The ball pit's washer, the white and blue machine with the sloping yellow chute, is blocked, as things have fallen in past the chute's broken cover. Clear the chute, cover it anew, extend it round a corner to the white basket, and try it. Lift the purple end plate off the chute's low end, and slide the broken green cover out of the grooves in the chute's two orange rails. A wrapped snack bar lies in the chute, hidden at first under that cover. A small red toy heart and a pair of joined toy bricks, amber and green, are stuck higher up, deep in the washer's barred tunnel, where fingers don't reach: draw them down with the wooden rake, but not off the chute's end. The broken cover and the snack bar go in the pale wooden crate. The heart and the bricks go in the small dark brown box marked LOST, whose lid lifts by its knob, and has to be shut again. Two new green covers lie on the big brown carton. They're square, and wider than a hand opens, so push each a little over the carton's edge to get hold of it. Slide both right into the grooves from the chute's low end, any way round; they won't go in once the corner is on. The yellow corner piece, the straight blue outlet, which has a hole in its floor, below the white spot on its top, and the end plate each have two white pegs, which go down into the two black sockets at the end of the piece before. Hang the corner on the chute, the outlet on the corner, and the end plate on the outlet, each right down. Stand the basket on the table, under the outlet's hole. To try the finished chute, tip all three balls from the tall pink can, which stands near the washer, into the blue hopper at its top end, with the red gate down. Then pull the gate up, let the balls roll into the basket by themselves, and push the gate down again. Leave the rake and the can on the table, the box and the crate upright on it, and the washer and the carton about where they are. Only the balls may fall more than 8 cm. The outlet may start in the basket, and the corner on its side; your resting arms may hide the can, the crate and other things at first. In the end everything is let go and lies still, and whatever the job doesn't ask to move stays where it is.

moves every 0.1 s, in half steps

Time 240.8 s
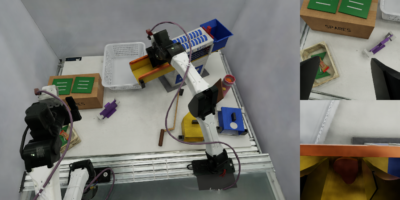C559 R510686421474572564589493544054 L414659335480543588598501522082

R506498500
R506498500
R506498500
R506498500
R506498500
R506498500
R506498500
R504498500
R504498502
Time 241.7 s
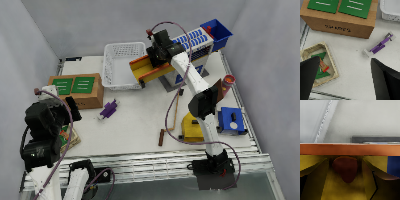C559 R510686421475572564590493543054 L414659335480543588598501522082

hold
hold
hold
hold
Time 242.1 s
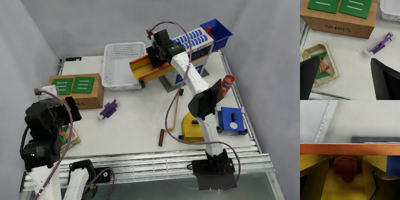C559 R510685421475572564590493543054 L414659335480543588598501522082

R500500500500500500494
R500500500500500500494
R500500500500500500488
R500500500500500500488
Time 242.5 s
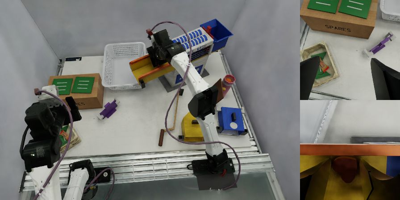C559 R510685421475572564590493543044 L414659335480543588598501522082

R500500500500500500488
R500500500500500500488
R500500500500500500488
R500500500500500500494
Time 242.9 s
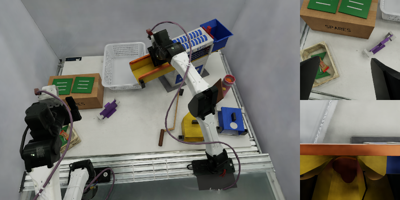C559 R510685421475572564590493543037 L414659335480543588598501522082

R500488500506500502494
R500476500510500505494
R500464500514500507504
R500452498517500509500
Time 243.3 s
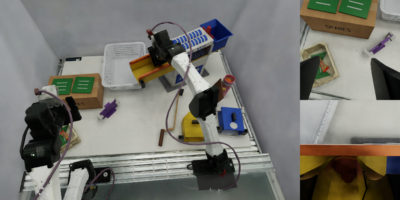C559 R510685422474571566590493543037 L414659335480543588598501522082

R500430498523500513500
R500410498531500516500
R498388500537500518500
R496370504543500523500
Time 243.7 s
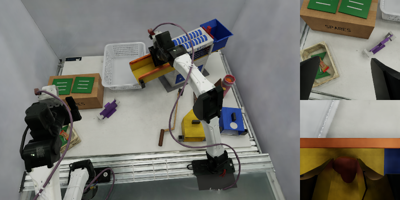C559 R511681421472566570590493542037 L414659335480543588598501522082

R501360482535494510500
R509364458526488496500
R520388431513482481500
R532406412506478468500
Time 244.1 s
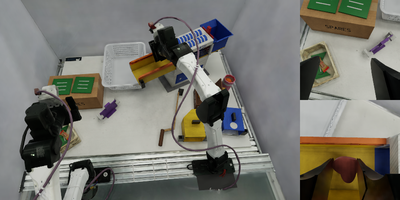C559 R510669419470559575589490544037 L414659335480543588598501522082

R537430414502480470500
R550442411500478466500
R556450409498476464500
R549458423500480468500
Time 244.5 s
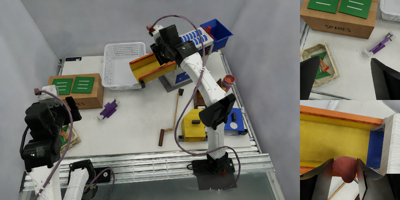C559 R516663407472566570582478553037 L414659335480543588598501522082

R555470421496476466500
R563480420492474463500
R558492432492476467500
R565502428488472467500
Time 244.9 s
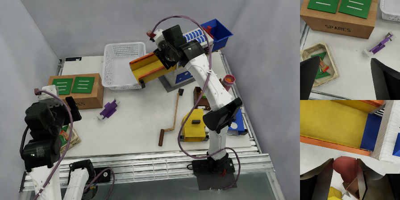C559 R522661398476572565573469561037 L414659335480543588598501522082

R571510428486468467500
R562508440488472473500
R570516444485472477500
R571526450483470481500
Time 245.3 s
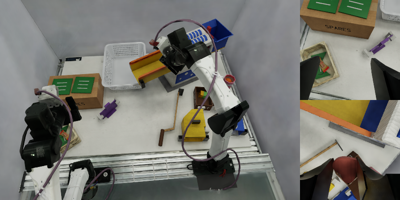C559 R531664391479579558561464570037 L414659335480543588598501522082

R567532452481470483500
R569540456479470487500
R565544460478468493500
R567554460476468494500
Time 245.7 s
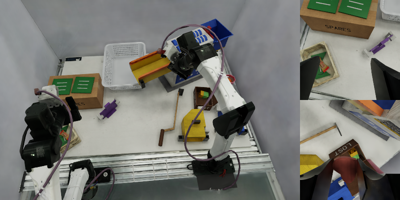C559 R541672388481587546552469580037 L414659335480543588598501522082

R568556464476470498500
R564556468476470500500
R560558470476470504500
R540538472482474505500
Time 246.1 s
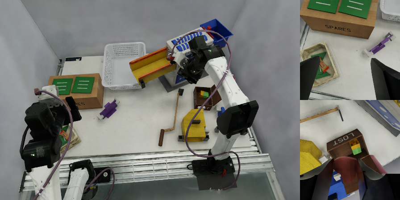C559 R553681386480592534545478587037 L414659335480543588598501522082

R538542472480478507500
R540548474477478509500
R552568473471480510500
R542562475473484508500
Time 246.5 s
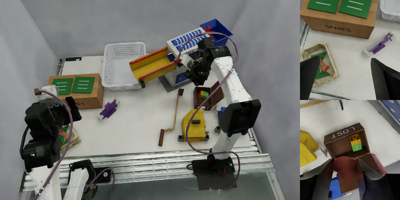C559 R561686385477594527541484590037 L414659335480543588598501522082

R538572474471484510500
R534572474471484512500
R538574472471484516500
R536564472473488514500
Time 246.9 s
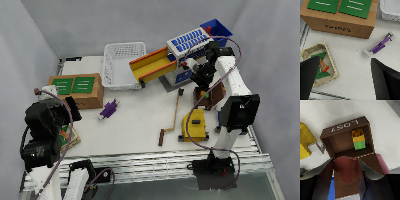C559 R567693386475595518539493592037 L414659335480543588598501522082

R524558471477488515500
R510550471481488515500
R506548470483490515500
R506546472483492513500
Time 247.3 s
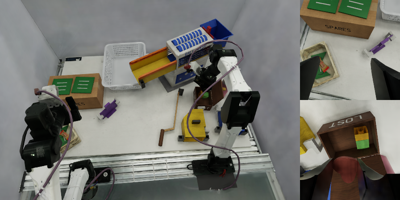C559 R573700384472596511537500593037 L414659335480543588598501522082

R506542476485492513500
R499532480487492511500
R497530480489494511500
R495530480491494511500
